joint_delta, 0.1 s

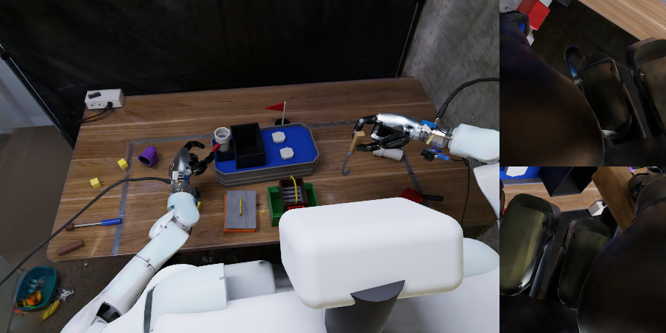R joints -82 -46 40 -133 17 -8 50, 399 -209 335, -6 91 -40, -100 -5 4, 15, tips 38 -145 240, 38 -168 240, 32 -137 143, 51 -142 133, 63 -144 118. L joints 66 52 22 -123 -16 23 32, 565 196 158, 58 -69 -43, 73 68 -11, 34, tips -42 144 235, -43 188 235, -17 148 143, 1 155 132, 19 160 122. Camera -149 142 1039, 58 -7 -81, -12 -99 0

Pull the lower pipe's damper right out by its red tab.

R500500502503500503503485t500500500 L497498504496502506502501
